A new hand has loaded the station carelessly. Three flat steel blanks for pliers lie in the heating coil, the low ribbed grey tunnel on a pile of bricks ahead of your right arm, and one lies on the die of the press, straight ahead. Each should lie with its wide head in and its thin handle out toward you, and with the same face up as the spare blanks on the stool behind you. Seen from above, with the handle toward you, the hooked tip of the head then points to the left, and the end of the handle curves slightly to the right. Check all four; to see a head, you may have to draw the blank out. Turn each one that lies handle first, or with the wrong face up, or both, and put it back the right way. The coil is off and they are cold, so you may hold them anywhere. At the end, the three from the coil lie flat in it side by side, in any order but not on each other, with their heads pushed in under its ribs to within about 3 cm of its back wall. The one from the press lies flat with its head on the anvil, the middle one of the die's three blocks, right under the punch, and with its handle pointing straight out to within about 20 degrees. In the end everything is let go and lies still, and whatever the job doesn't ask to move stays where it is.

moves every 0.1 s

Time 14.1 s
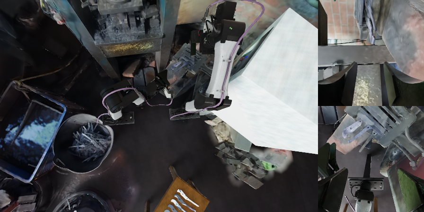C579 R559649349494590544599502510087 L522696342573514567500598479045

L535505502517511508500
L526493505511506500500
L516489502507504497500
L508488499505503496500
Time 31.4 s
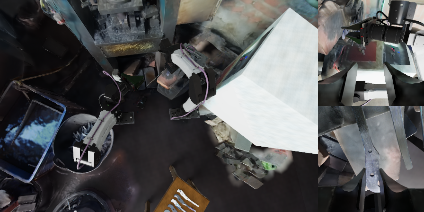C579 R531704349531593520559498419021 L485676325564507576503400507045

R463478442498493501490
R479470463498473501490
R493467477497455501490
R506467491498437501490
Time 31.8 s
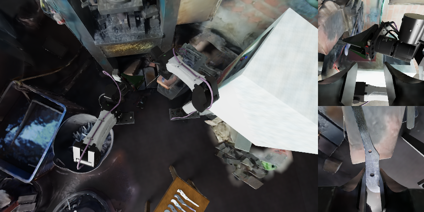C579 R521697337523593528580497441021 L485676325564507576503400507045

R512468498498424501490
R514474504499418502490
R512478507501414503490
R510484508502411505490 L512491502507508498500
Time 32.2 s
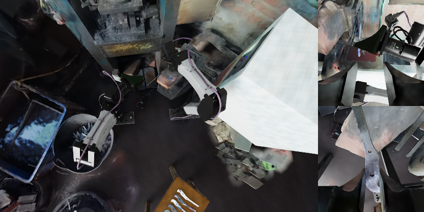C579 R530690337502595531600495506021 L485676325564506576503400506045

R510487508502409506490 L523482504514516495500
R510488509503408507490 L533496510511521496500
R511488508504407508490 L537504511508523496500
R511487508503407509490 L538501513508520496500
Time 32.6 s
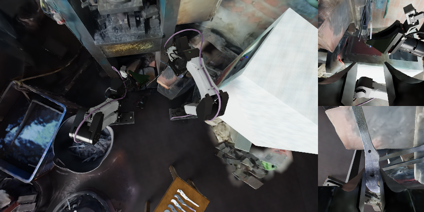C579 R538690340481596522570498571021 L494686329576512564505401512045

R511486509502408509490 L537494517509517495500
R510486514501420509490 L535489516509512495500
R510486516501433509490 L532495512505508497500
R502487509501454509490 L521496505503504498500
